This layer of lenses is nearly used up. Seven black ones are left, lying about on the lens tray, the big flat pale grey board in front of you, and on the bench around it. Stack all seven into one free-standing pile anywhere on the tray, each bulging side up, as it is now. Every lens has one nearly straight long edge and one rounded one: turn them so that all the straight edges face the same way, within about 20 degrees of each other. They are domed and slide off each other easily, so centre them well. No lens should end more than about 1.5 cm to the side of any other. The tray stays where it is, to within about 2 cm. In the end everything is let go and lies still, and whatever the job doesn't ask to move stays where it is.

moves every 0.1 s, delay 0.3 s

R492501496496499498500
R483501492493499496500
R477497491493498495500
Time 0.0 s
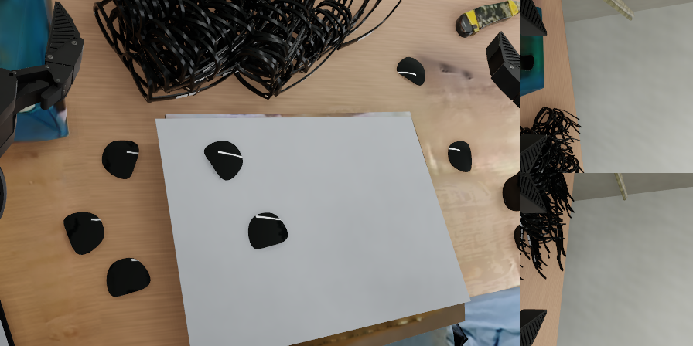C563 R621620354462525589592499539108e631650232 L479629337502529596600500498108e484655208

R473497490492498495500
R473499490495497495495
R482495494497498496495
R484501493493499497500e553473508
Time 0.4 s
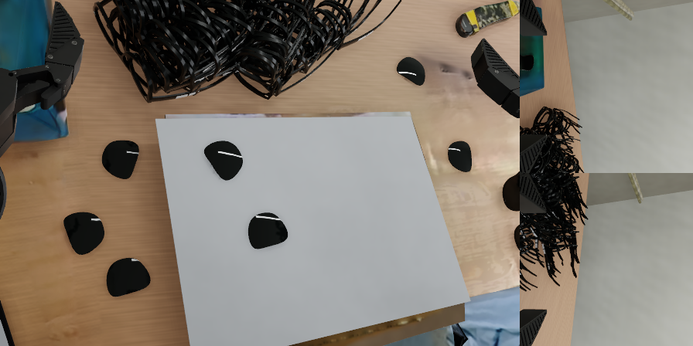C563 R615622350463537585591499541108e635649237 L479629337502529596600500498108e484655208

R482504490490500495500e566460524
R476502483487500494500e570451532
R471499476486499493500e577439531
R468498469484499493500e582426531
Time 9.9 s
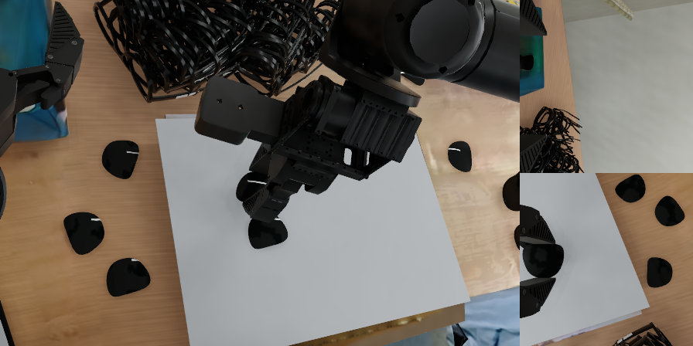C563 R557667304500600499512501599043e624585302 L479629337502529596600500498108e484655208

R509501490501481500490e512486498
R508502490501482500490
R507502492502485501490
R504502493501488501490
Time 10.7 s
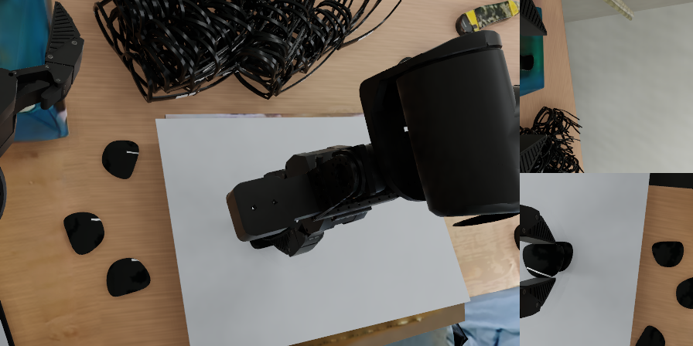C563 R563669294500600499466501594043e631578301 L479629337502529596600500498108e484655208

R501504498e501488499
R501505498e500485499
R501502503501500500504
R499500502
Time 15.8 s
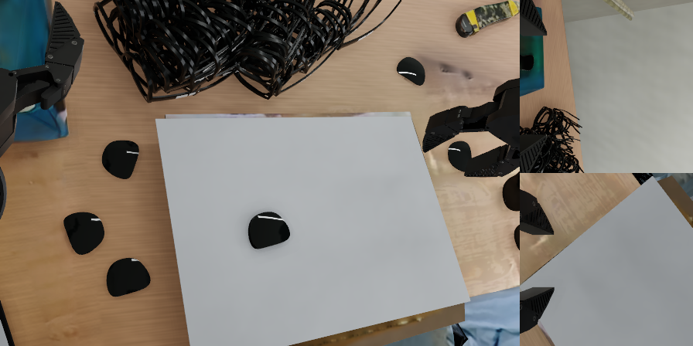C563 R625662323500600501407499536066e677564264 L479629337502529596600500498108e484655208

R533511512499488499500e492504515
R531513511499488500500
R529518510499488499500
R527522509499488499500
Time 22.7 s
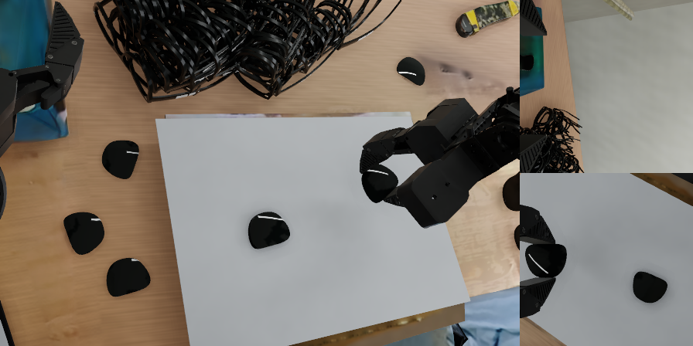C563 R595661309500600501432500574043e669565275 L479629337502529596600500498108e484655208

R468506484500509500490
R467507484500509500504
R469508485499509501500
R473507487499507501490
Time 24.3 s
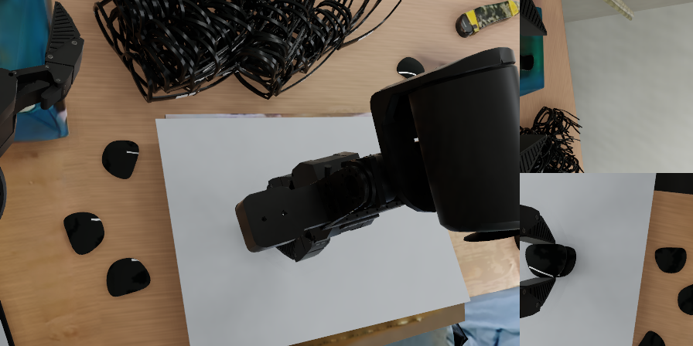C563 R565670294500600500465500594043e634581300 L479629337502529596600500498108e484655208

R501501499500500500490e500493500
R502499502
R500499501500500500504
hold
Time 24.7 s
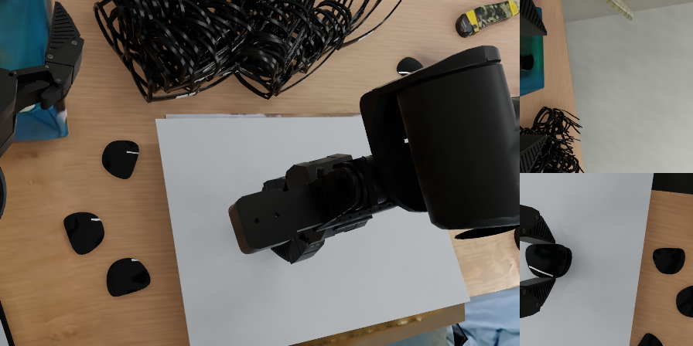C563 R564671293500600500465500594043e632581301 L479629337502529596600500498108e484655208

R500500500500500500490
R499504500
R499509499500500500504
R499509498
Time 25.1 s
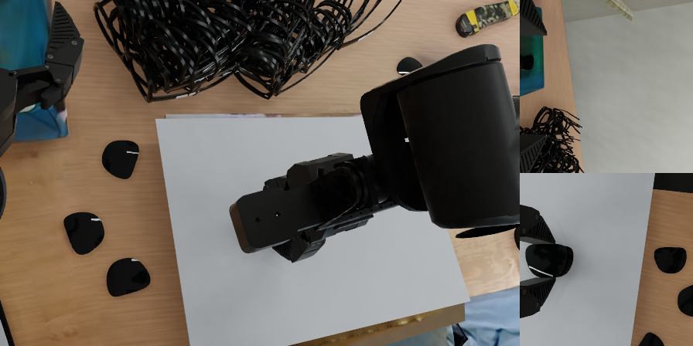C563 R564671293500600500465500593043e632580301 L479629337502529596600500498108e484655208

R500507497500500500490e496488501
R500503499500500500514e496481502
R503500502500500499506
R502500501500500499512
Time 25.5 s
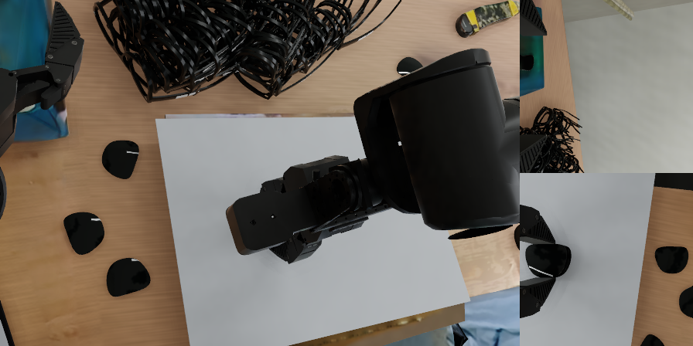C563 R564673293500600500465500594043e632580301 L479629337502529596600500498108e484655208

R500499500500500500508e496484500
R500495500500500500510e496477500
R502490504501500499507
R505490508501503500506
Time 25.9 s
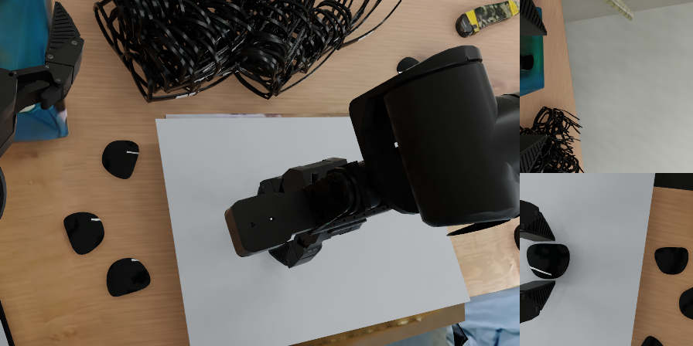C563 R564673293500600500465500593052e631575301 L479629337502529596600500498108e484655208

R511492512500506500500
R518494519500508500500e518481492
R521494523500508500500e520480490
R524495526500508500505
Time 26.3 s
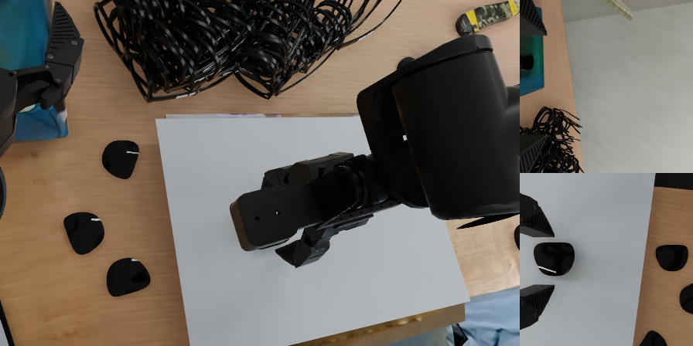C563 R565670295500600500467500594061e632569300 L479629337502529596600500498108e484655208

R523496525500508501505
R523497524500508501500
R522497524500508500500
R522497524500507500500
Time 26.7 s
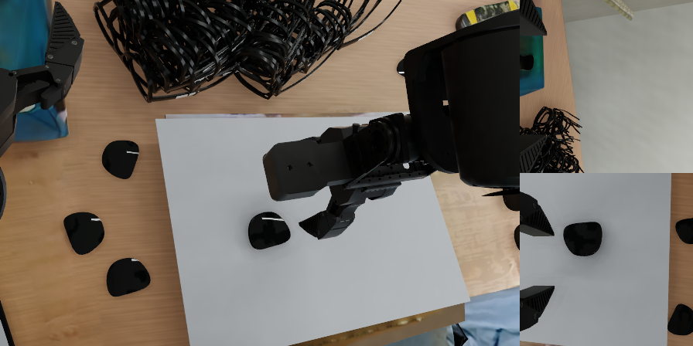C563 R573668304500600500477500597064e640565297 L479629337502529596600500498108e484655208

R522497524500507501500
R523498524500508501500
R523498525500508500500
R522498524500507500500
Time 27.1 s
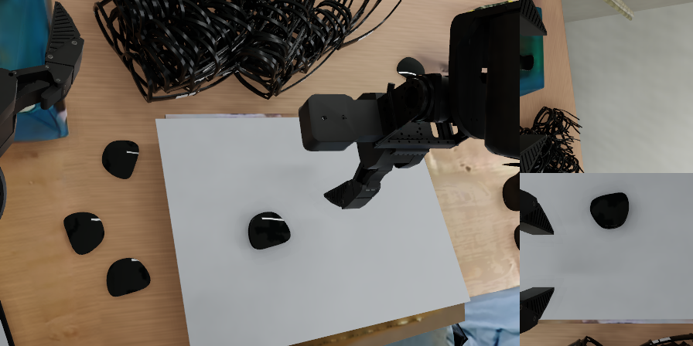C563 R582667314501600501487500599066e647563293 L479629337502529596600500498108e484655208

R521498524500507501500
R522499524500508501500
R523500525500508501500
R522500525500507500500
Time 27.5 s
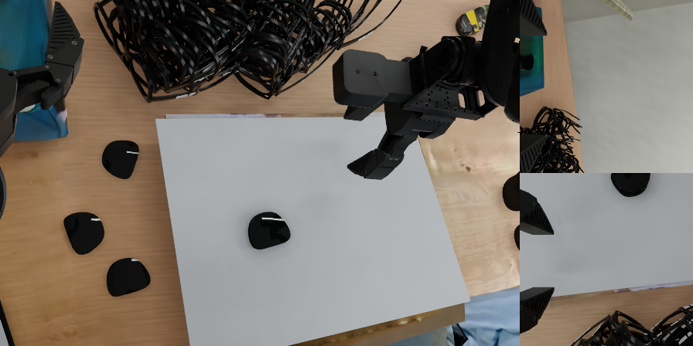C563 R591666325501600501497499600066e652563290 L479629337502529596600500498108e484655208

R522500525500507500500
R522500525500507501500
R523500525500507501500
R523501525500508501500
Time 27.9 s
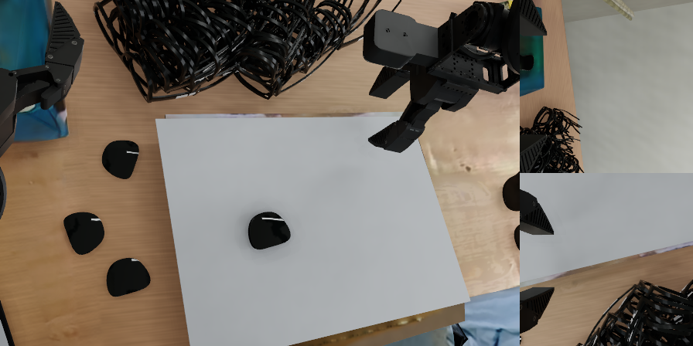C563 R600666335501600500508499600066e654563289 L479629337502529596600500498108e484655208

R522502525500508500500e501508501
R522504524500507500500e500510502
R520505522500507501500
R521505523500507501500
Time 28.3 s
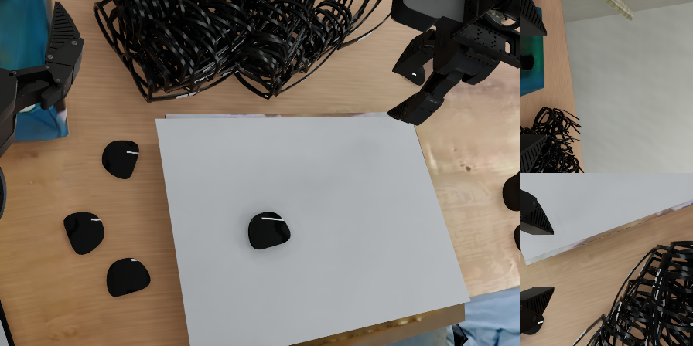C563 R610666346501600501518499598066e655564288 L479629337502529596600500498108e484655208

R522506524500507501500
R522508524499507500500
R522509523499507500500
R520512523500506500500
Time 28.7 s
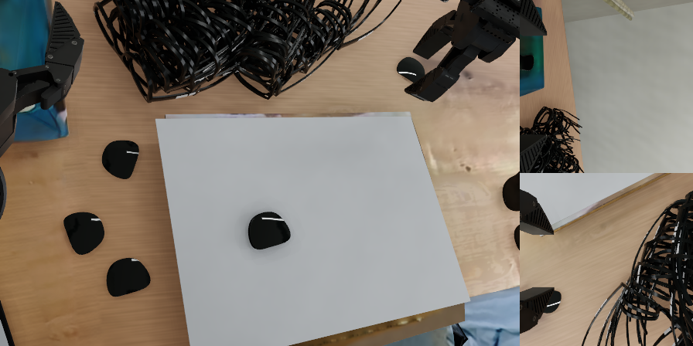C563 R618667356500600501528499596066e654567290 L479629337502529596600500498108e484655208

R520514522500506500500
R515519517500504500500
R510521512
R506519507e495516503
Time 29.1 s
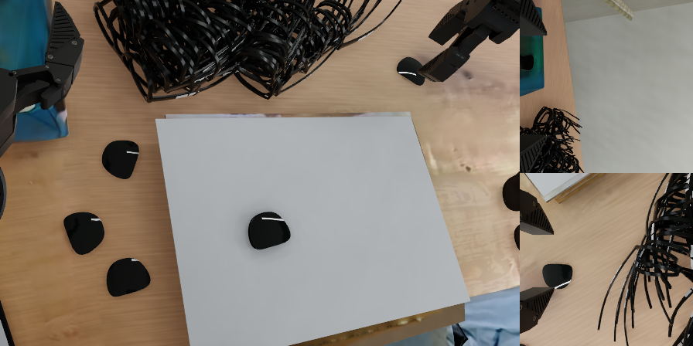C563 R628672367500600500539500592066e650571293 L479629337502529596600500498108e484655208

R502516503e498514502
R498515501
R498512501
R498507501
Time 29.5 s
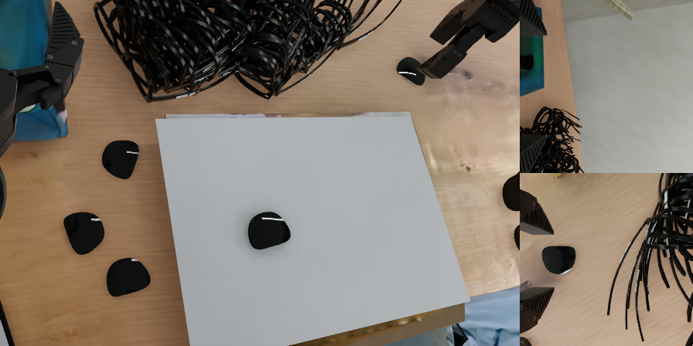C563 R632678370501600500541499591066e647576295 L479629337502529596600500498108e484655208

R497506501
R497507502
R498508501
R498507501
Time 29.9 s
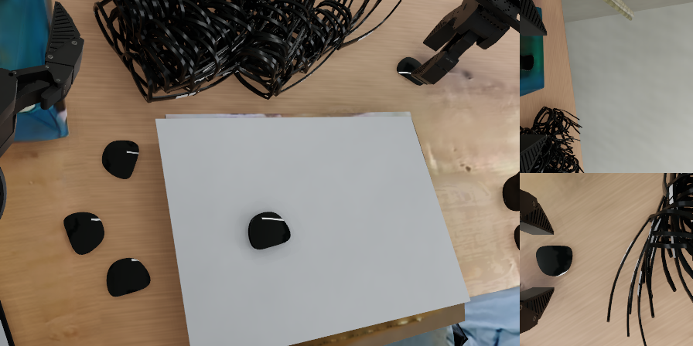C563 R632682370501600500541500591066e646579295 L479629337502529596600500498108e484655208

R498506501
R497503501
R497501501
R497500502
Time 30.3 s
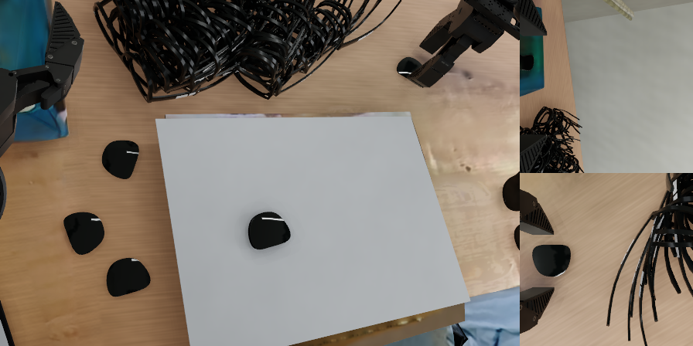C563 R632685370501600500541500591066e645581295 L479629337502529596600500498108e484655208

R497500502
R497500502
hold
hold
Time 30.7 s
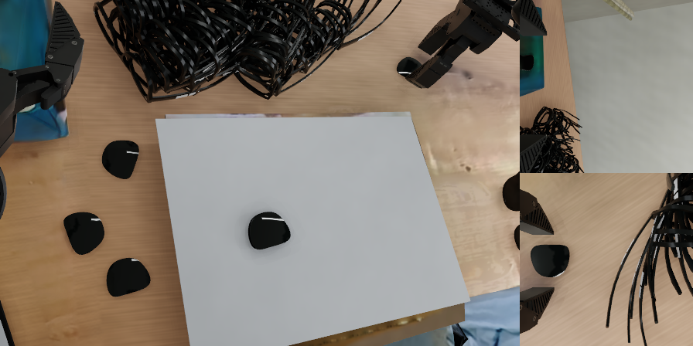C563 R632686370501600500541500591066e645581295 L479629337502529596600500498108e484655208

hold
hold
R501505501500500501489
R502511500500500501489
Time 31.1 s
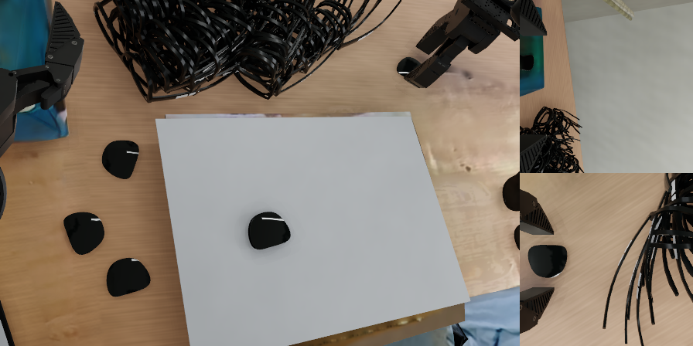C563 R631686370500600500540500592066e645581296 L479629337502529596600500498108e484655208

R502511498499500500489
R500508497499500500494
R499503498500500500488
R500502498500500500489
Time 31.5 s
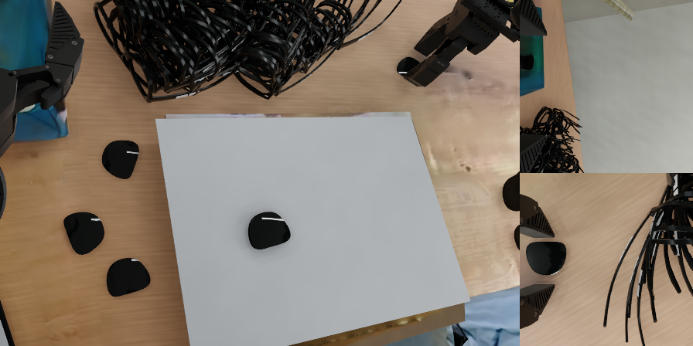C563 R632688371500600501540500592058e645582296 L479629337502529596600500498108e484655208

R500501499500500500484
R500501499500500500488
R500498498499500500492
R500494498499500500493
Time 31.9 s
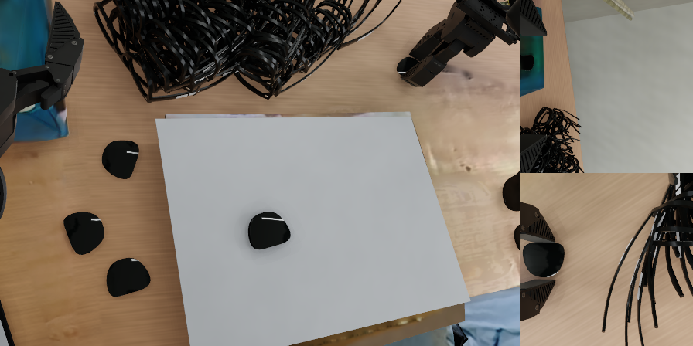C563 R631689371500600501540499592045e644583296 L479629337502529596600500498108e484655208

R501486500500500500493
R501479501
R501471501
R500466501
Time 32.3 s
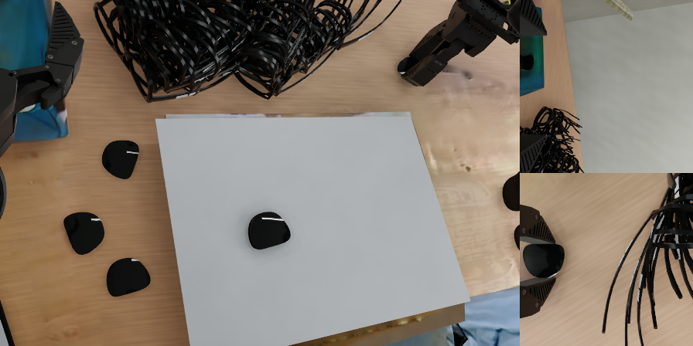C563 R631688370500600500540500592043e645582296 L479629337502529596600500498108e484655208

R494466496501497500490
R488470489501495500490
R482477482500494500490
R480482479500493500490
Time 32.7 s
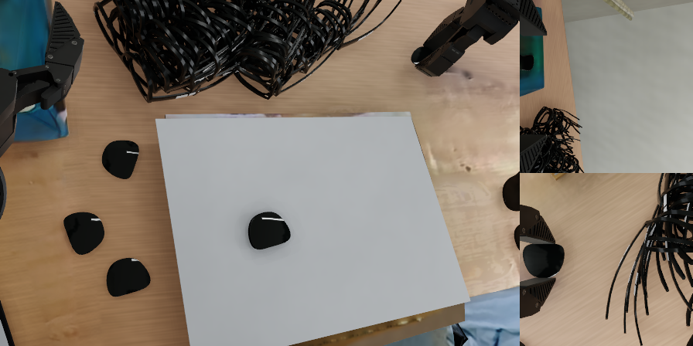C563 R631677370500600500539500592043e648576294 L479629337502529596600500498108e484655208

R478487478501493500490e514496490
R478489477501494500490e512499491
R475492476500494500490
R476493475500493500490
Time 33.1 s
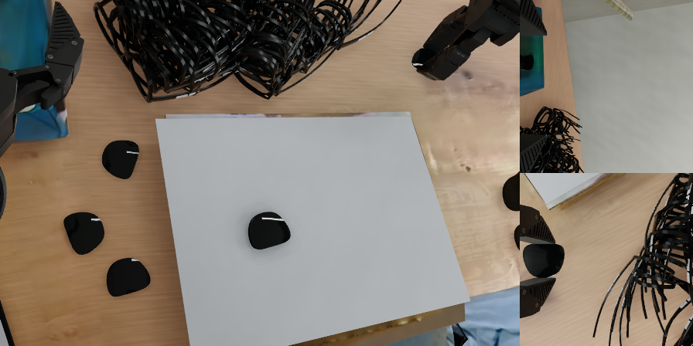C563 R624668362500600500531500595043e653570291 L479629337502529596600500498108e484655208

R476493476501493500490
R477494476501494500490
R475495476500493501490
R476495476500493501490
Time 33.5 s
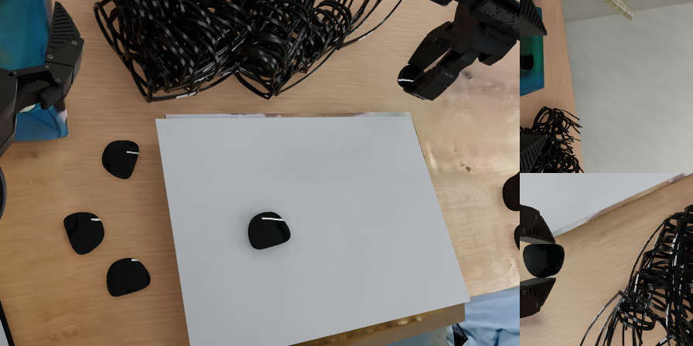C563 R614665350500600500522500598043e657569288 L479629337502529596600500498108e484655208

R477496476501494500490
R476496476501494500490
R475498475500493500490
R475500474500493500490e496506504
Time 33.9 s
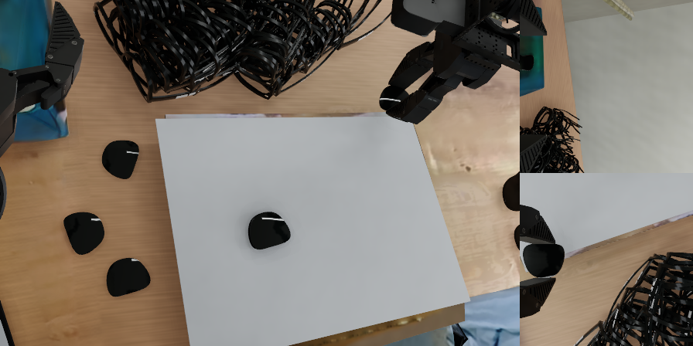C563 R605664339500600500513500599043e657568287 L479629337502529596600500498108e484655208

R476500474500493500490e495507505
R475501474500493500490
R475501475500493500490
R475501474500493500490
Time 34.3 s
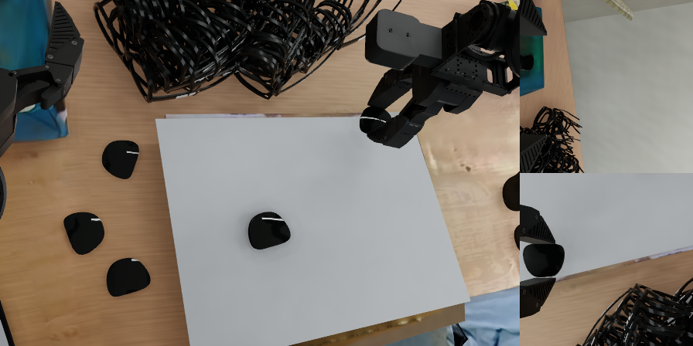C563 R597663330500600501506499600043e656569288 L479629337502529596600500498108e484655208

R475502474500493500490
R475502474500493500490
R475502474500493500490e484498510
R475503474499493501490e482495511
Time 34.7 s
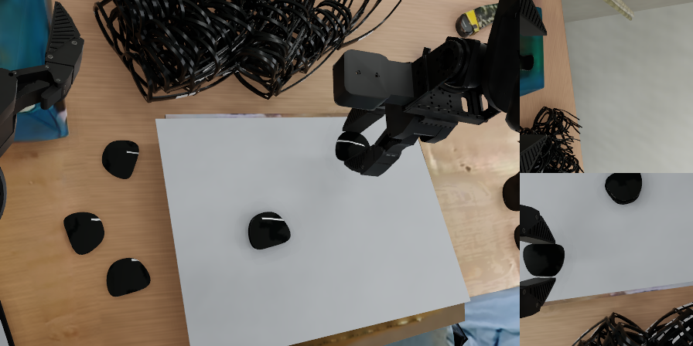C563 R587664320500600501496499600043e653571291 L479629337502529596600500498108e484655208

R476502476500493500490
R477502477501493500490
R477504476500493500490
R481504479500495500490e480493509
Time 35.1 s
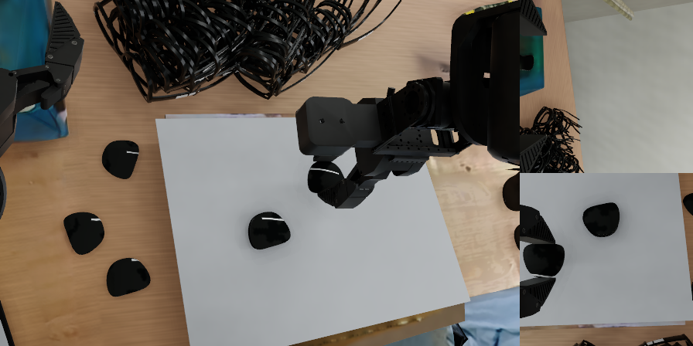C563 R578665309500600500487500599043e646571295 L479629337502529596600500498108e484655208

R484504483500496500490e482486506
R490502492501496500490
R491502493500496500490
R492502493500496500490e489487502
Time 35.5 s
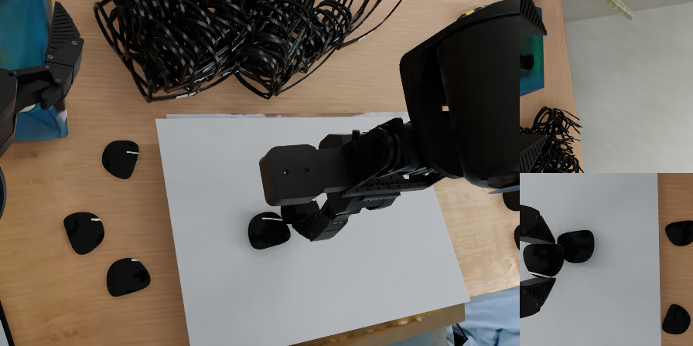C563 R570666299500600500479500598043e638572299 L479629337502529596600500498108e484655208

R494502494e490482501
R498501499501497499490
R497501498501496499490
R495502495501495500490
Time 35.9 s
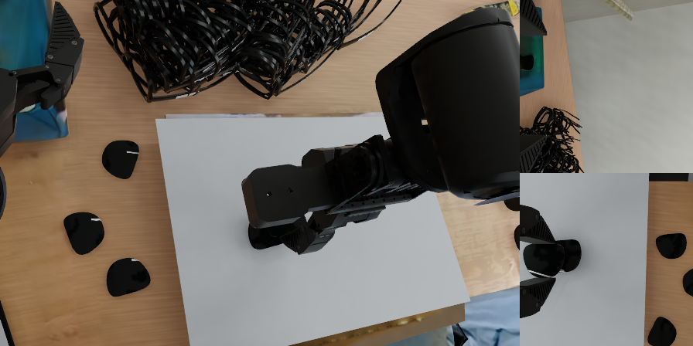C563 R566668295499600499474500597043e633569300 L479629337502529596600500498108e484655208

R495503496500495500490e494489500
R497504496500494500490e494488499
R500501500501496500490
hold
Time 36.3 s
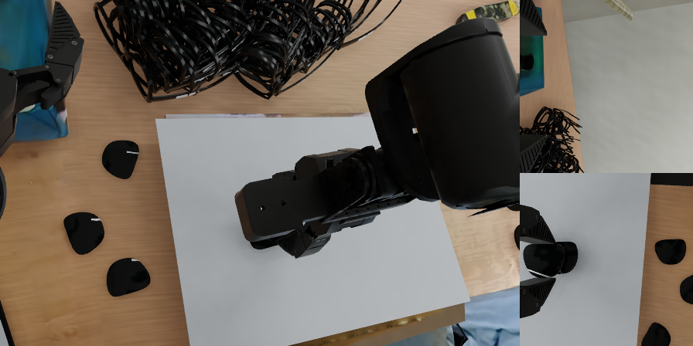C563 R565668294500600500469500595043e631566300 L479629337502529596600500498108e484655208

hold
hold
hold
hold
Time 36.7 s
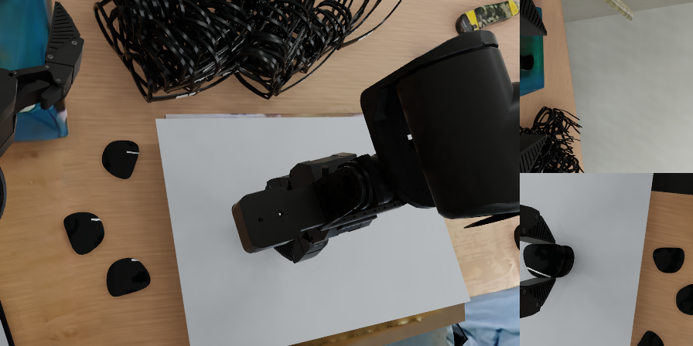C563 R564669293500600500465500594043e629563300 L479629337502529596600500498108e484655208

hold
R498505500500498500490
R497510499500495500490
R498510496500496499490
R500507496
R500503498499500500514
R501502500499501500506
R501501500500501500512e499494499
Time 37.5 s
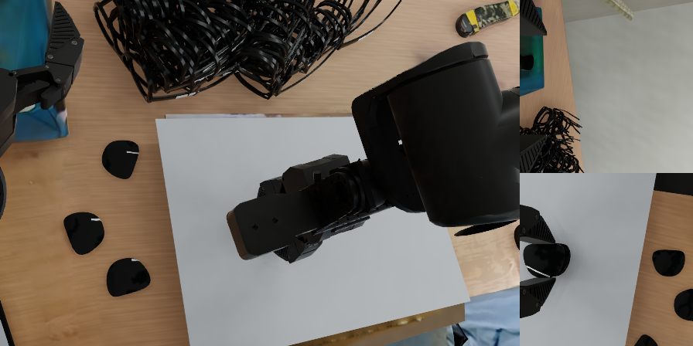C563 R563671293500600501461499592043e628564301 L479629337502529596600500498108e484655208

R500500499500500500508e498493499
R500495501500500500510
R500491501500500500507
R493490504500501501510
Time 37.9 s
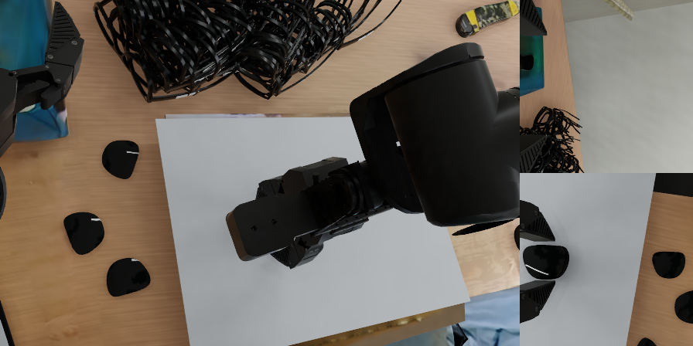C563 R563672293500600500462500592052e628563300 L479629337502529596600500498108e484655208

R485491507499502503507
R478494511499503504510
R474496513499503505507
R473498512499503505510
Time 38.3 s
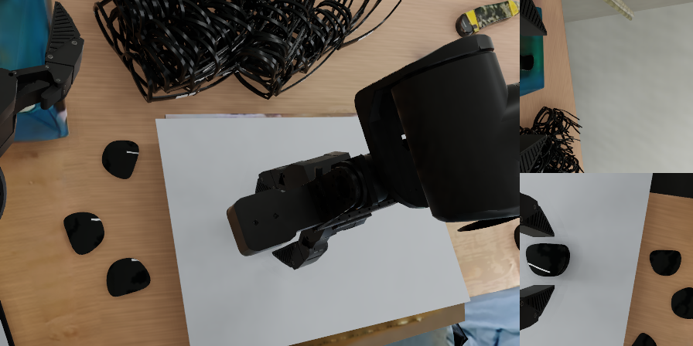C563 R561669294498600499463501593064e627562300 L479629337502529596600500498108e484655208

R474499511499503504507
R473500511498502504505
R472501511498502504500
R473502512499503504500e489513504
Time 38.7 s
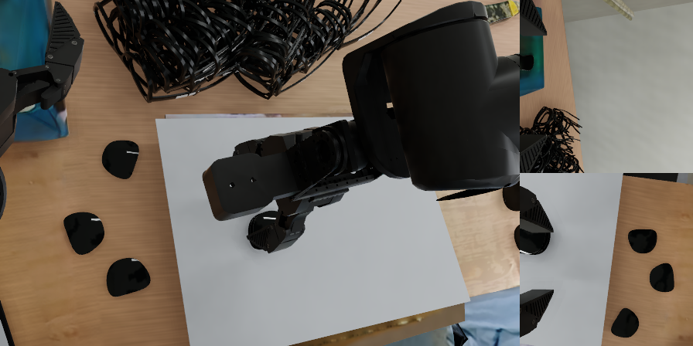C563 R552667298492600498466499594072e625562301 L479629337502529596600500498108e484655208

R473502511499503505500e489515504
R474503509498503505500
R473503510498503504500
R473504511498503504500
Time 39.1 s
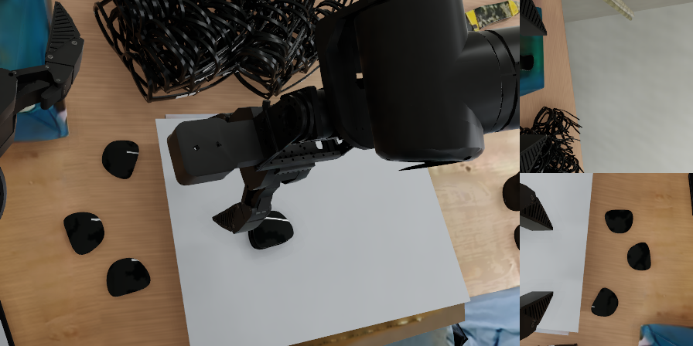C563 R541668303487599497470499595075e620565302 L479629337502529596600500498108e484655208

R473505511499503504500
R474507511499503504500
R473508510499502505500e487519502
R474510510499503505500e488522501
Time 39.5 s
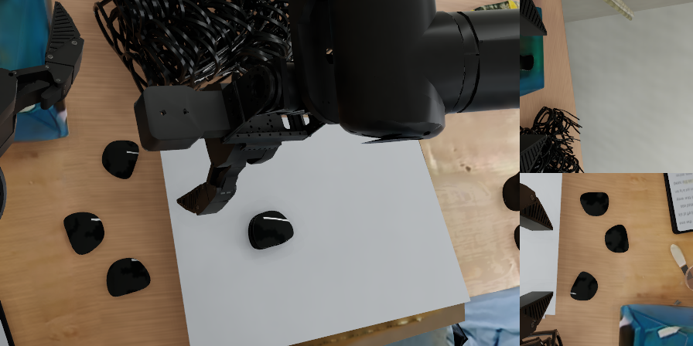C563 R529669308480598495475500597075e614570303 L479629337502529596600500498108e484655208

R475512508498503504500
R479517507499502504500
R485519505499502504500
R492517501499502502500
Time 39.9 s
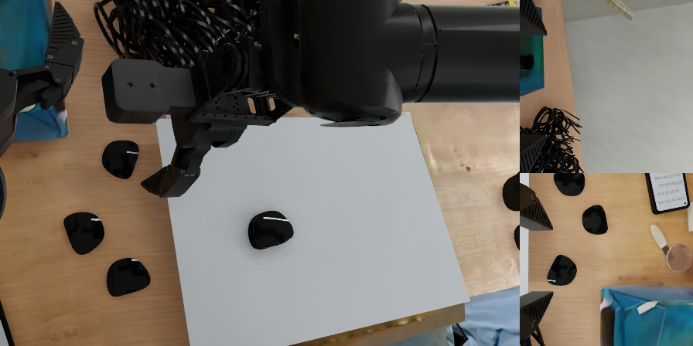C563 R520672312474596495478499598075e610576304 L479629337502529596600500498108e484655208

R496514500e499516499
R498513499e500515499
R499513497
R500508499
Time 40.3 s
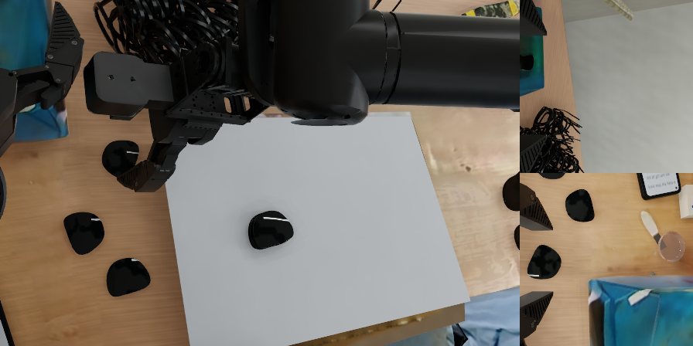C563 R514678315470595495480499598075e607581303 L479629337502529596600500498108e484655208

R500507499
R499508499
R499509499
R499508498
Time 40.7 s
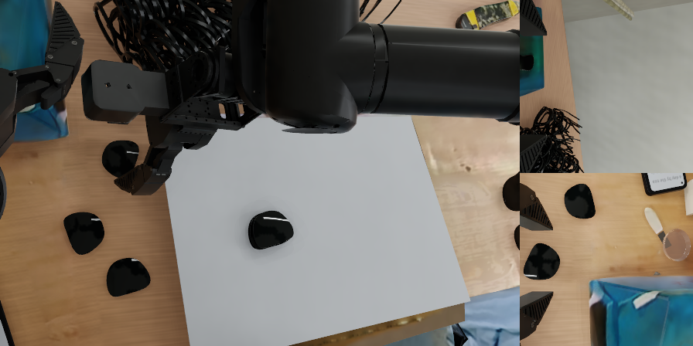C563 R514682315470595495481499598075e607586303 L479629337502529596600500498108e484655208

R499507498
R499505499e501508499
R499502500e501507499
R499501498
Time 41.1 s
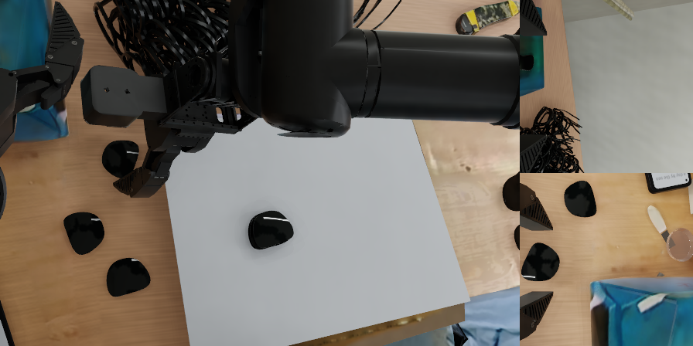C563 R514684314470595495481499598075e607587303 L479629337502529596600500498108e484655208

hold
hold
hold
hold
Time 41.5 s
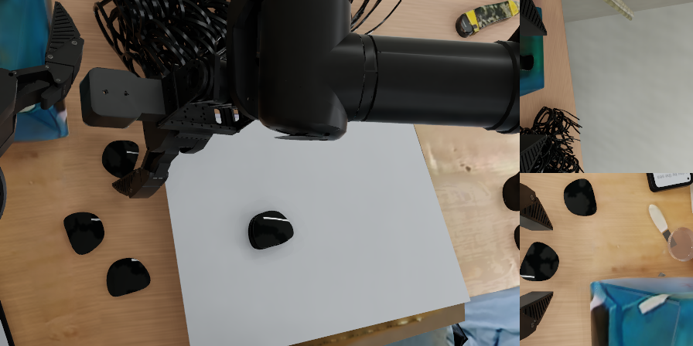C563 R514685315470595495481499598075e607589303 L479629337502529596600500498108e484655208

R499506500499500500489
R499512501499500500489
R500511501500500500489
R500507499500499500494
R499503500500499500488
R500501499500500500490
